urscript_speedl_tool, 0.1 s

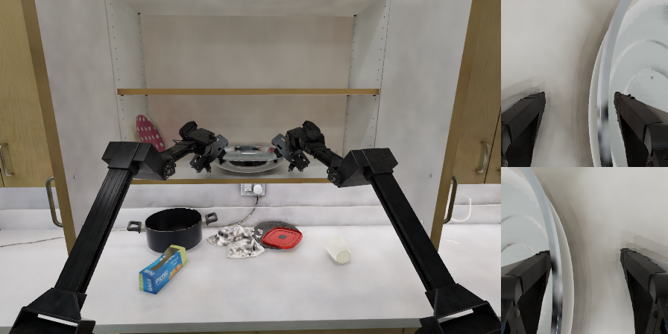R 130 247 1019, -2 60 80, 66 61 -44, 52. L -135 247 1005, 0 59 81, 66 -61 44, 52. Camera 628, 0 25 97, 100 0 0

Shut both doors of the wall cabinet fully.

speedl(in_tool([0.021, -0.008, -0.055, 0.00, 0.00, 0.00]), a=5) # right
rq_move(52) # right
speedl(in_tool([0.038, 0.009, -0.061, 0.00, 0.00, 0.00]), a=5) # left
rq_move(52) # left
